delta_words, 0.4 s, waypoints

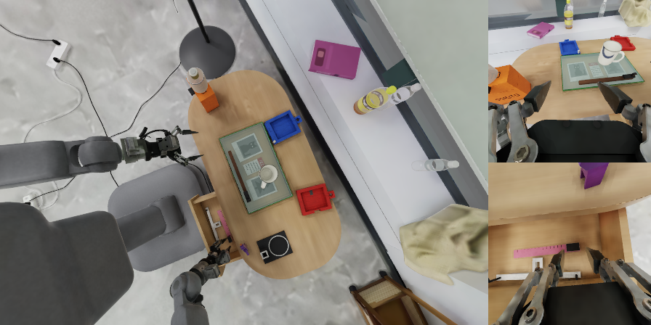R -86 898 -355, 40 90 17, 40 -1 -92, 45. L -169 648 113, 78 58 21, 25 2 -97, 88. Camera 841, 0 100 6, 100 0 0

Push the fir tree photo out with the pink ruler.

R right 10 down 29 away 5 tipaway 0 open 1
